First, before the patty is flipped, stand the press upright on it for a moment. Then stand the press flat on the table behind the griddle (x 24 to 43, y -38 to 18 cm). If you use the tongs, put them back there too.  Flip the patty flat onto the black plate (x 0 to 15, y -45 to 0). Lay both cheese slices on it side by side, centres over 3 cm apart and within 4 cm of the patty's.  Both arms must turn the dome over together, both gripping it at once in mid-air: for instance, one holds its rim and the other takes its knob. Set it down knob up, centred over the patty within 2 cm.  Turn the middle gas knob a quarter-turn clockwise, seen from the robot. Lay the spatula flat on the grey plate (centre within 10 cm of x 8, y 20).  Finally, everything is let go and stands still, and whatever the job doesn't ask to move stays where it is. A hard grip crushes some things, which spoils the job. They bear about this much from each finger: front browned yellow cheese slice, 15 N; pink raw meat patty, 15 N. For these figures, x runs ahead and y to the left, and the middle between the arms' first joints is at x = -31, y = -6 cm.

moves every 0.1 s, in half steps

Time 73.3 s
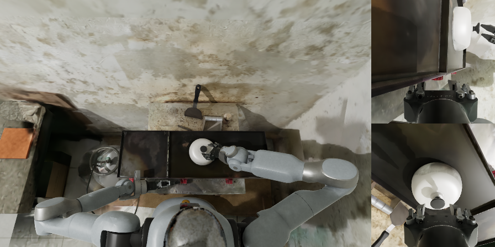C567 R532790332461585536437504422059e636686279 L496819290592537515537407501054e372728245

R500460525502512501500 L527504508
R493464551502524501500 L527508509
R488462565507524502500 L533506508
R485470568507522502500 L527508508
R483478570505524503500 L524510506
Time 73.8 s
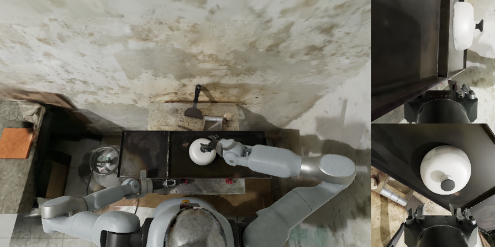C567 R530782345467583545423504437059e633683284 L504822292592537515537407501054e374733247

R482478573505524503500 L524510506
R482478573504524501500 L514504505500500500460
R482478573506526500500 L503500505502500499460
R479478571507524502500 L499500504502500499460
R481480569505524503500 L501494504502500499463
